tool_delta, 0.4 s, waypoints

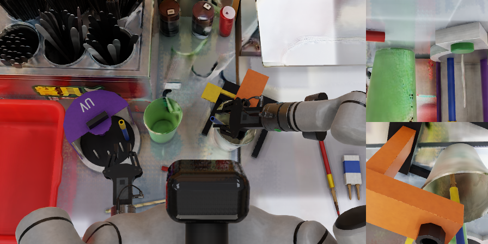R 84 1025 361, -65 72 23, -12 21 -97, 25. L -141 1098 311, -6 9 99, -100 0 -6, 23. Camera 1220, 0 95 33, 100 0 0

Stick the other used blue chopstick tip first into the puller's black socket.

R499500513500500500501 L500500500500500500501
